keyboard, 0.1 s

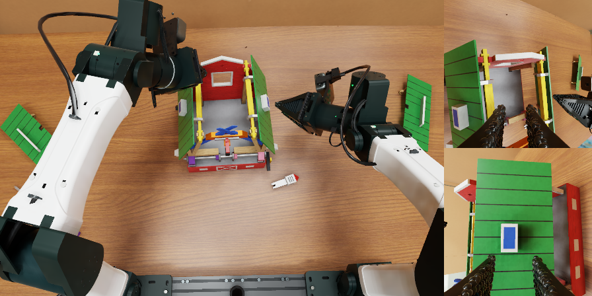R 139 613 325, -78 44 44, 51 86 3, 33. L -53 525 357, 49 75 45, 85 -52 -6, 20. Camera 789, 0 94 35, 100 0 0

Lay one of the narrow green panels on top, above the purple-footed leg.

R> a3 r3 s3 i1 l2 L> a11 f4 w5 q1 j1 x1
